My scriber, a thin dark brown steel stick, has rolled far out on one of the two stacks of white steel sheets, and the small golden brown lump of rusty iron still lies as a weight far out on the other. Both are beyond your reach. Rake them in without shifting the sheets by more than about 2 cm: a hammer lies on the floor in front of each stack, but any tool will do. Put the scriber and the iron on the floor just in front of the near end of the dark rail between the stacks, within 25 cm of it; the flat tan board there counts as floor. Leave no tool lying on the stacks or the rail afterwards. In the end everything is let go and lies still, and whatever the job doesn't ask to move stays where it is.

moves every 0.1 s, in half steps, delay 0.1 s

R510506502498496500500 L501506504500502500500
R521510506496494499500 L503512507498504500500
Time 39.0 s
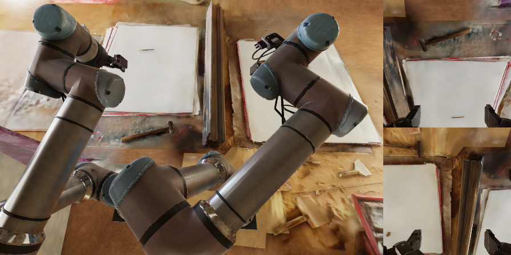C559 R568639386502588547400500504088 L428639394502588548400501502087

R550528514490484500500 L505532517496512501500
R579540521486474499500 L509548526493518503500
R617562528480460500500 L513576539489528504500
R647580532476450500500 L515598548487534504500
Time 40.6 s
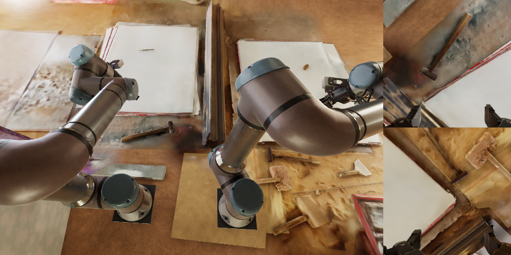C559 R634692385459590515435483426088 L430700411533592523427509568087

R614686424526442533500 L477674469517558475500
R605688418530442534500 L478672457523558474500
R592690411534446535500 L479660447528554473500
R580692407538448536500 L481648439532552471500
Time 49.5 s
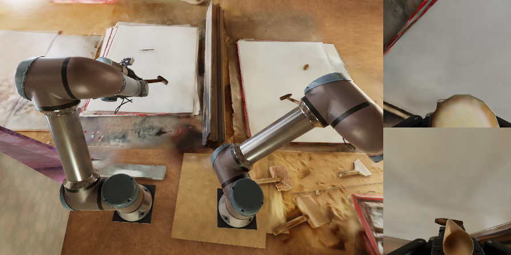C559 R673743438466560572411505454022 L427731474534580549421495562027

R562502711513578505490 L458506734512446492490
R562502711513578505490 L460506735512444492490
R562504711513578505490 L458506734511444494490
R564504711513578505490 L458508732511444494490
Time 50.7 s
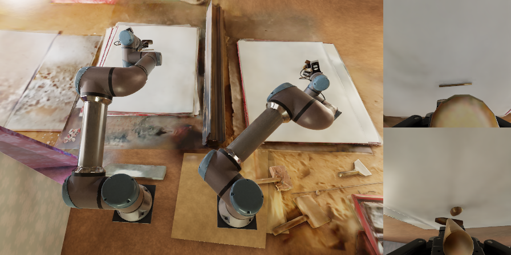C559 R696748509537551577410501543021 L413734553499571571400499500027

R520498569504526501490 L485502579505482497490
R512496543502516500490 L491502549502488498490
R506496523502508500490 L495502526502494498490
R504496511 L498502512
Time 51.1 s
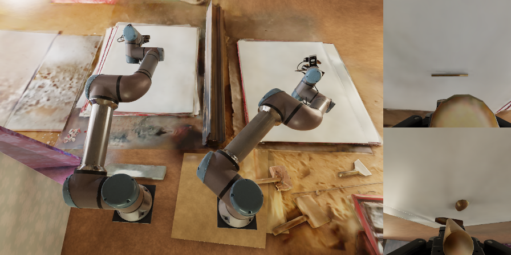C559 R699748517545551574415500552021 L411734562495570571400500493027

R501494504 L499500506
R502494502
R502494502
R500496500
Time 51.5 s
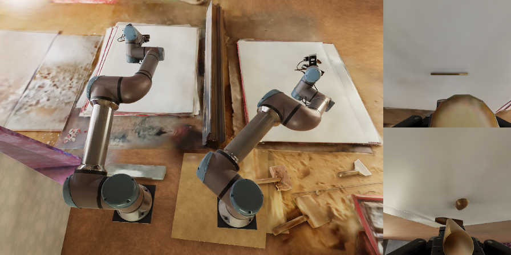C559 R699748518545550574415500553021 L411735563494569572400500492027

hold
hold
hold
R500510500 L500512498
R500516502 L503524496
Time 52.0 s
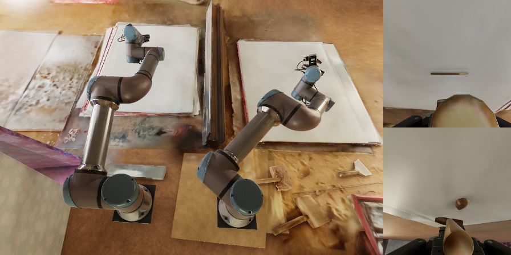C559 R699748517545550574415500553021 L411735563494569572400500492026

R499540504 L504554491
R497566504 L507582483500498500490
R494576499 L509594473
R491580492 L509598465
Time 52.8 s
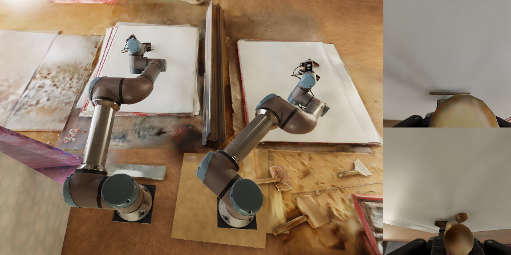C559 R696761516545550574415500552022 L412752558493566574400500491027

R422516437 L505590454520500502490
R403506423 L504572444516500503490
R387504410 L507546420510500502490
R376502401 L509530400
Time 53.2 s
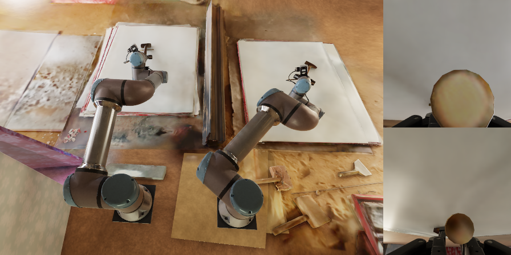C559 R687762508545550574415500552022 L413762552493560580400500491027

R369500396 L512510372
R365500395 L516500350
R363500393 L517498332
R363500393 L517496320
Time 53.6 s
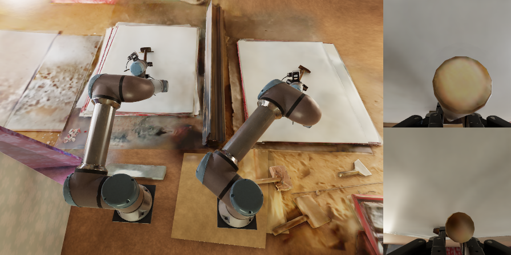C559 R672763496545550574415500552021 L414764537493559581400500491027

R363500393 L517494314
R363500393 L517494312
R365500393 L517494310
R365500393 L517494310
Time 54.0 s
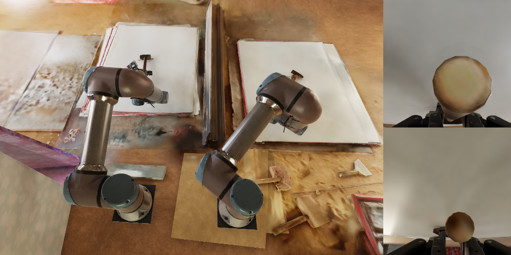C559 R655763483545550574415500552021 L416764515493559581400500491027

R365500393 L517494310
R365500393 L517494310
R365502393 L517494310
R365502395 L517494310
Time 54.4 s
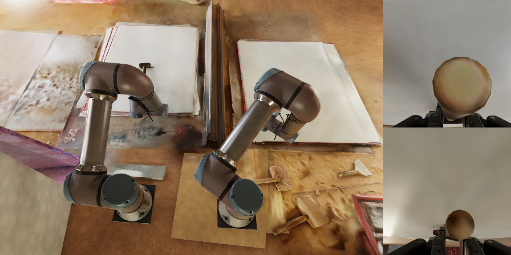C559 R639762470545550574415500552021 L418763492493559581400500491027

R379502406 L517496324
R392500415 L514496338
R413500431 L513496368
R429500444 L510496394
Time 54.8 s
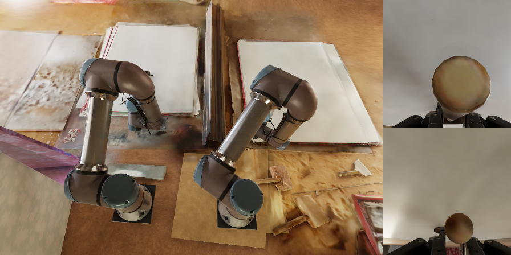C559 R625763459545550574415500552021 L420763472493559581400500491027

R452500463 L505496428
R470500476 L504498456
R484502487 L502498476
R491502492 L502498488
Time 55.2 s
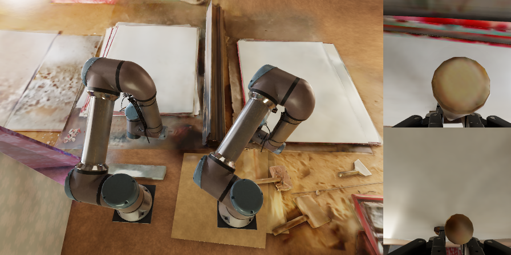C559 R620762455545550574415500552021 L421762464493559581400500491026

R496502497 L501498494
hold
hold
hold
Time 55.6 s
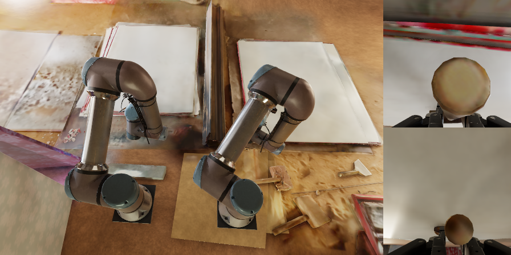C559 R619762455545550574415500552021 L421762463493559581400500491026

hold
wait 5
R502488502 L500492502496500499490
R503476505 L499482504492500499490
R506444509 L500452512478500498490
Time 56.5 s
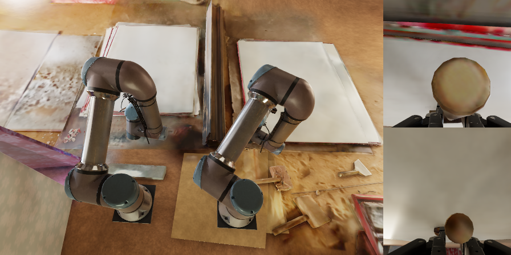C559 R619762455545550574415500552021 L421762463493560580400500491026

R508416512 L499426518466500496490
R511398498500492498490 L496400532454500495490
R512390482498484498490 L494380542446500494490
R520408447496464497490 L492380551446500494490
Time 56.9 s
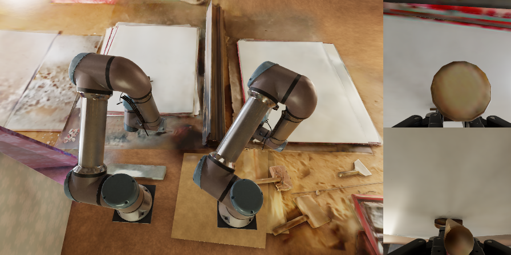C559 R620753455544551574414500551021 L421753466494571570400500491026

R528428416494446497490 L492384553450500495490
R533450388493430497490 L493386550460500497490
R537464369493418495490 L494388544468500498490
R539470357493410495490 L498390522480504498490
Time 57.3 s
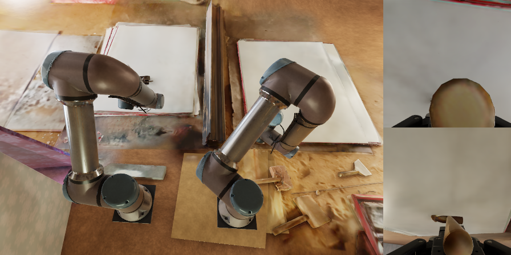C559 R624746445526553580405502530021 L421740473495584555400500491026

R541472349493406495490 L500394500488510498490
R541474349495408495490 L510420459496528497490
R530474382498428498490 L510446459500526498490
R530476384498432498490 L515472430505538497490
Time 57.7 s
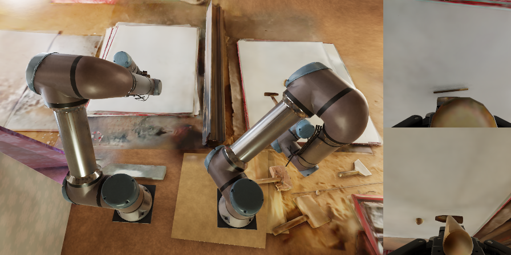C559 R628744428496558582400505492021 L421729472499586551400501497026

R523478409500446498490 L513488443505530497490
R526482403498442498490 L521500410509548496490
R521482422500454498490 L516502426507540495490
R526482405498442498490 L524510393509558494490
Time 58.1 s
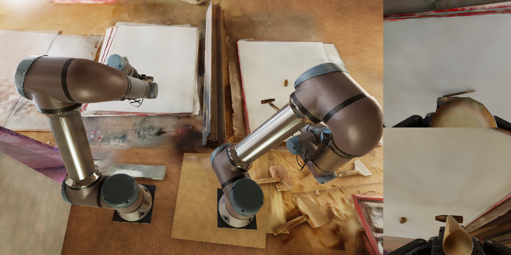C559 R631743417477559578405505468021 L423728463509585551401502513026

R531482388496432497490 L531516365512572492490
R537480369493420497490 L537520334514588490490
R540478353493410497490 L543524313516598491490
R542476343493404497490 L546526299518604489490
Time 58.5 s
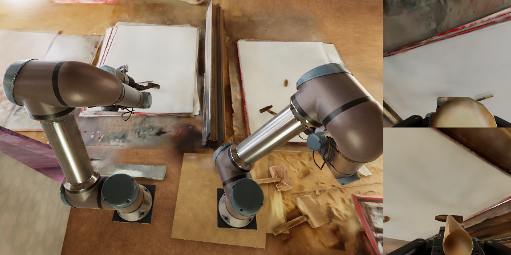C559 R635742404458561567417505444021 L427731447527583549410504543026

R543472335493400497490 L549526293518608489490
R544474333493400497490 L549526292518610489490
R543476337493402497490 L547526301518604489490
R544480341491404496490 L544526311516598489490
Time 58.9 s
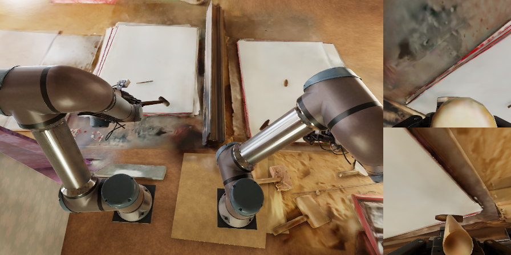C559 R641740385437565542447503415021 L432734422550579536438503578026

R536496364492418499490 L538536350514576490490
R528512385492432499490 L533548388510558492490
R523538421496454499490 L516562426507538493490
R520562449498470500490 L501576453503522496490
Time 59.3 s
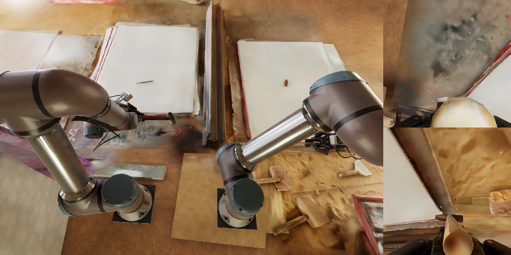C559 R645740369427567517477500403021 L437739405562575523465500594026

R528576469498484500490 L482582468502512498490
R538586481500492500490 L466584477
R550604485 L455600479
R556622486 L451614481
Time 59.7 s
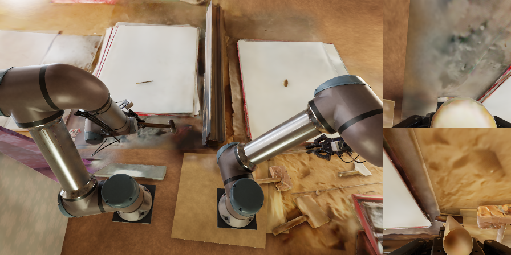C559 R648749366427567512484500401021 L434749401564574520470500595026

R551634489 L454624483
R544640492 L462628487
R532620494 L474608489
R522598494 L481588492
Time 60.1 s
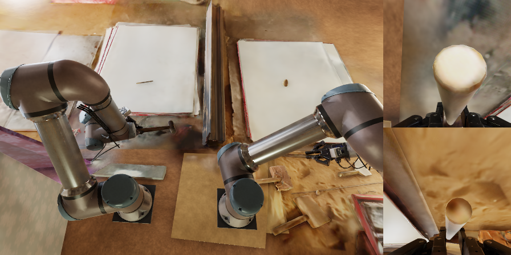C559 R654764365426567512484500401020 L429763400564574520470500595026

R513566496 L489558494
R509542498 L493536497
R507524497 L496520497
R504512499 L498510498
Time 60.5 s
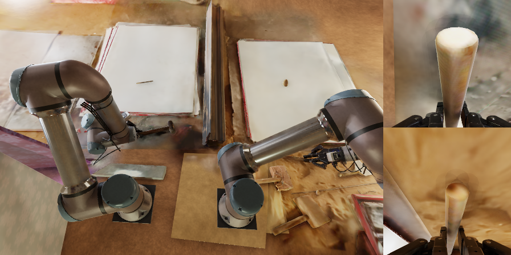C559 R655771364426566512484500401018 L428770399564574520470500595026

R504508499 L498506498
R504508499 L498504498
R504508499
R504508499
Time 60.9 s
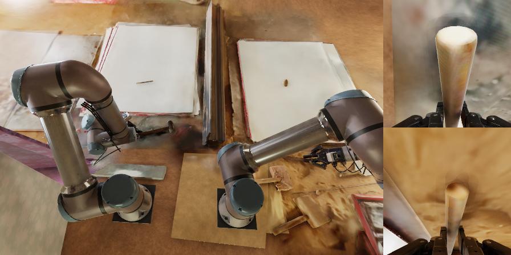C559 R655771364426566512484500401018 L428770399564574520470500595026

R504508499
R504508499
R504508499
R504508499
R504508499
R504508499
R504508499500500498532 L500500500498500500524
R504506499500500498532 L500498500498500500524
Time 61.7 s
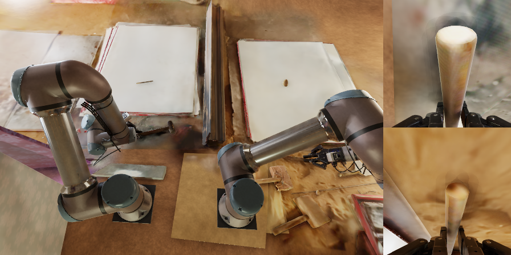C559 R655771364426566512484500401018 L428771399564574520470500595026

R504506499500500498532 L500498500498500500524
R504508499500500498532 L500498502500500500524
R500492498500500500521 L502490502500500500524
R500480498500500500508 L502484502502500500510
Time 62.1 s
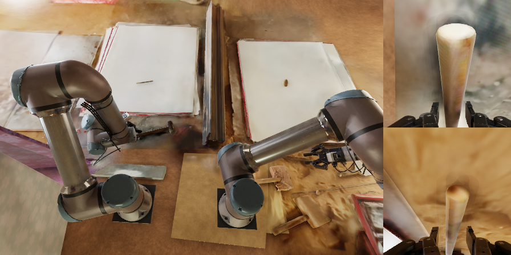C559 R656772364427567512484500401050 L428770399564575520470501595050

R500446502 L502462502
R501414506498502500500 L502442500
R502406535496512497500 L500424510
R502408565493522497500 L500412522
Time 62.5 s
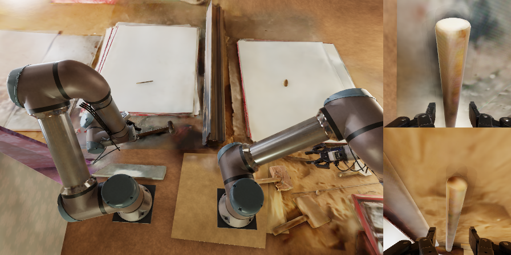C559 R656765365427567512483500401050 L428765399564575520470500595050

R505432615489538494500 L496422552499500504500
R505456656485552491500 L495436579497502507500
R507476689482562488500 L493458615496502509500
R509488711480570486500 L490474639495504513500
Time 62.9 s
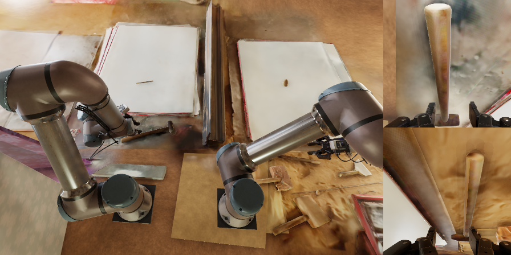C559 R656758379431570520467495406050 L427757406562576519470500595050

R509492723478574486505 L489484659495504515500
R507494731478576486505 L488490671497504516500
R509496734478576486506 L489496677495504515500
R509496736478576488506 L488498681495504515500
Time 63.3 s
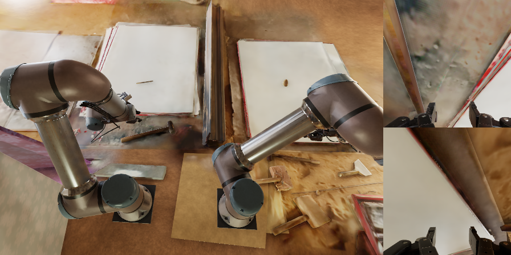C559 R658757406445577533440490421055 L425754425558580517472500596050

R507496735478578488500 L488500683495504517500
R509498736478578488500 L488500683495504517500
R509498736478578486500 L488502683495504517500
R509498736480578486500 L488502683495506517500
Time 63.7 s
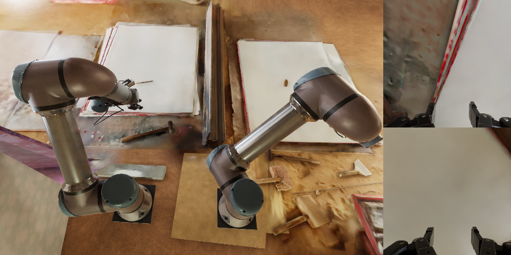C559 R659757434461583540417487445056 L424754447552584514473500596050

R509498736480578486500 L490502683495506517500
R509498736480578486500 L490502683495506517500
R509498736478578486506 L490502683495504517500
R509500736478578486506 L488502683497504518500
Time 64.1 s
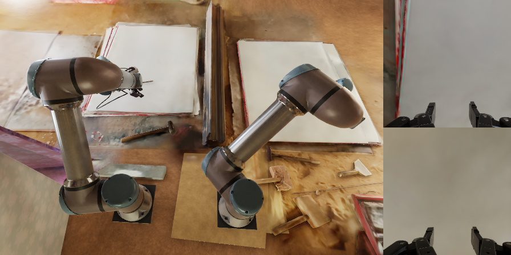C559 R661757462479589541404489476056 L422754469546588512476500597050

R509500732478576486507 L490502675497504516500
R508500727479576484506 L489502667497504516500
R505500700482566486500 L492504641495504513500
R504500676484558487500 L492504619496504511500
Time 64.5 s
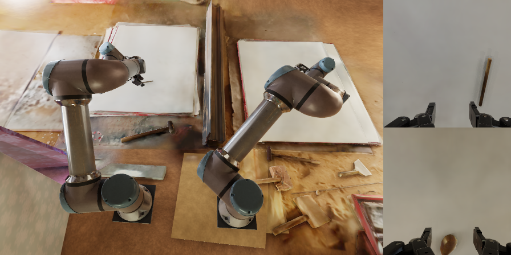C559 R662757490497593536400494508063 L421753490540591510477500597050

R502500641488548490500 L495504593497502507500
R501500614489540492500 L496506575497502506500
R500500577493528495500 L499506551
R499502549496518497500 L500506533
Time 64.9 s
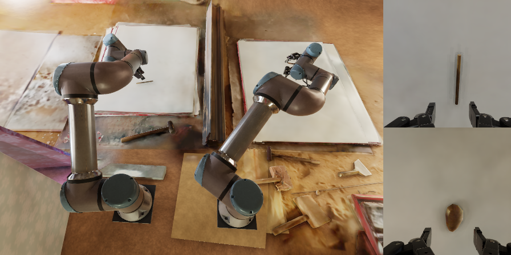C559 R663757506508595531404499527062 L420753501537592508478500598050

R499502526498510498500 L501506516
R500502512 L500506508
R501502506 L501508504
L502508502
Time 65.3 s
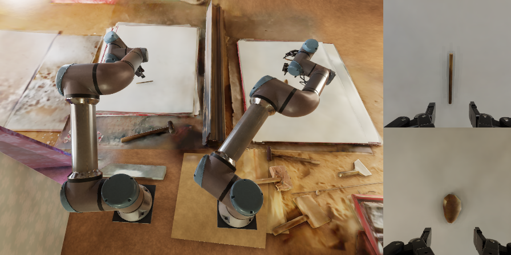C559 R662757510510595530405500531062 L420753503537593508478501598050

L502508500
L500506500
hold
hold
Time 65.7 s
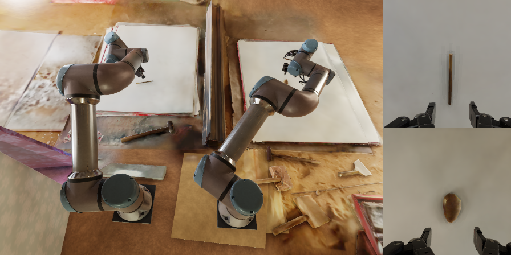C559 R663757510510595530405500532062 L420754504537593507479501598050

hold
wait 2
R499510496 L498506498502500500494
R497518493 L494516497500500500494
R495542485500498500500 L487542493500500500483
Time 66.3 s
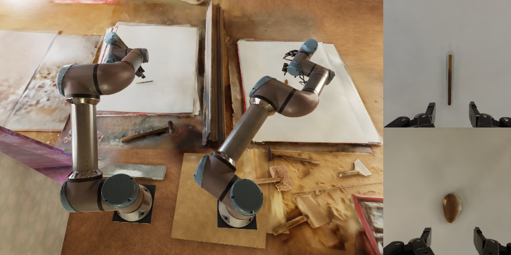C559 R662758510510595529405500531062 L420755504537593508479500598050

R493564480 L479564492500500500483
R497576483 L483582493500500500482
R500582490 L491588494500500500486
R500574498 L501576496500500500490
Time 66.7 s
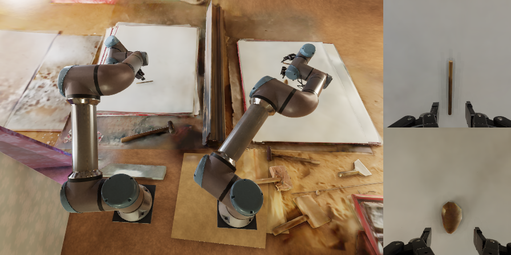C559 R662765508510595530405500531062 L418762503537593508479500598033

R502568502 L506564499
R503544505 L506542499
R503524505 L506528499
R502512502 L506516499
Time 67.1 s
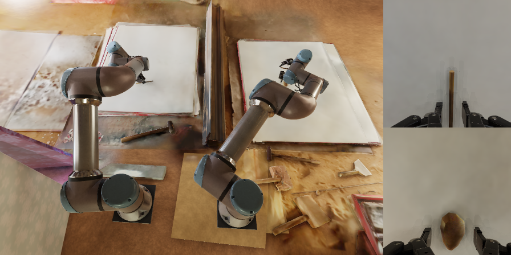C559 R662773508510595529405500530062 L418769503537593508479500598030

R502506502 L504508499
L502504498
hold
hold
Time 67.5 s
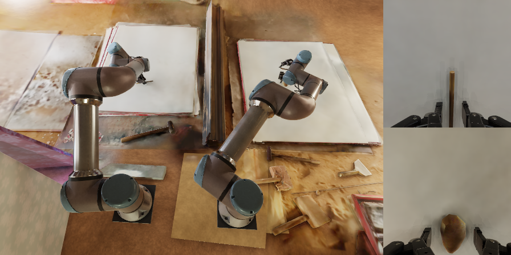C559 R662773508510595530405500530062 L419770503537593508479500598030

hold
hold
hold
hold
R500500500500498502460 L500500500500500500470
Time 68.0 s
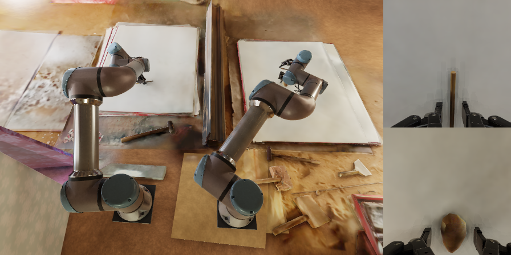C559 R662773508510595530405500531062 L419770503537593508479500598030

R500500500500498502460 L500500500500500500470
R500500500500498500460 L500500500500500500470
hold
R500500498500500500460 L500500500500500500477
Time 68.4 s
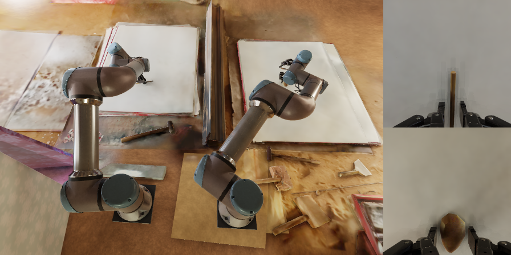C559 R662773508509595530405500530038 L419770503537593508479500598009

R500500498500500500463 L500500500500500500491
R500500498500500500463 L500500500500500500494
R500500498500500500463 L500500500500500500494
L500500500500500500494
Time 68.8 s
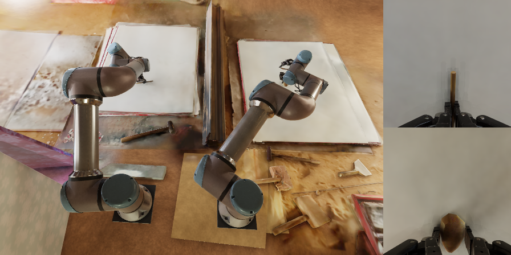C559 R662773508509595530404500529038 L419770503537593508479500598006

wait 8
R500488498 L500494500
R500476498 L500488500
R499444496 L500470500
R497410495 L500452500
R480392476500492500490 L502426498
R463386456500484500490 L503408493
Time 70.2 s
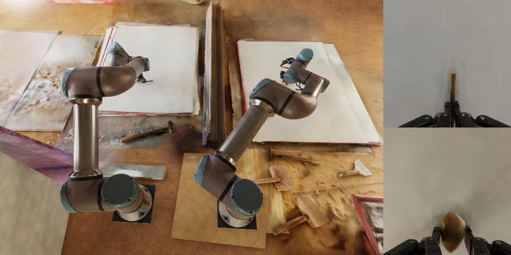C559 R661767507509595529404500529038 L419767502537593508479501598006

R434408418500470500490 L511406476
R409432387500458500490 L518408459
R386454361500450498490 L529426432500502500494
R371470341502444498490 L539444410
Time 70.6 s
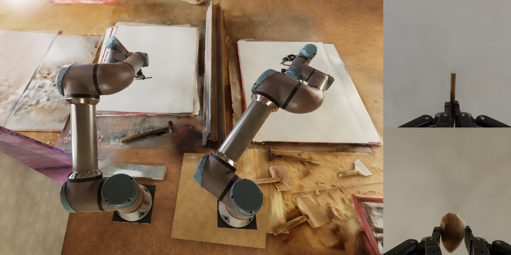C559 R654757497504595530401499516038 L420757499537593507479501598006

R363480330502440498490 L547462389502506500494
R358484323502438500490 L555474372
R357486320502436500490 L556482362502506500494
R355488320500436500490 L560486355502506500494
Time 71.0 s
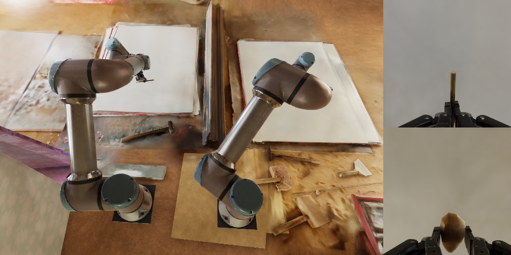C559 R637756477497595530400500491038 L426753485537593507481501598006

R355488320500436500490 L560488353500506500494
R355488320500436500490 L561490351500506500494
R357488320502436500490 L561490351500506500494
R357488320502436500490 L563490351502506500494
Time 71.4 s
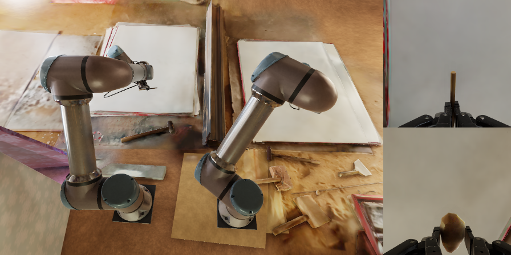C559 R620755455489595528406499465038 L434752467537593505483501599006

R357490320502436500490 L563490351502506500494
R357490320502436498490 L563490351502506500494
R357490320502436498490 L563490351
R357490320500436498490 L561490351502506500494
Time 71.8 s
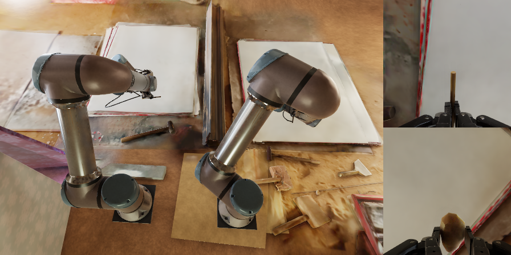C559 R603754434481595525419499441038 L441752449537593505486501599006

R357490320500436500490 L561492351
R357492320500436500490 L561492351500506500494
R357492320500436500490 L561492351500506500494
R357492320500436500490 L561492351500506500494
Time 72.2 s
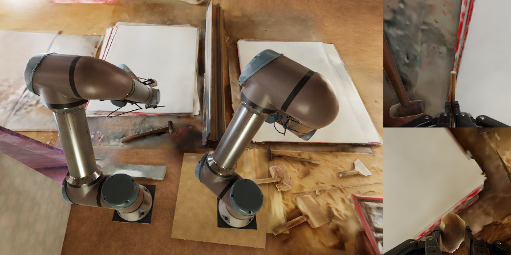C559 R586753412476595519438500422038 L449751431537593504488501599006

R357494318500436500490 L561492351500506500494
R357494318500436500490 L563492351502506500494
R357494318500436500490 L563492351502506500494
R357494320500436500490 L563492351502506500494
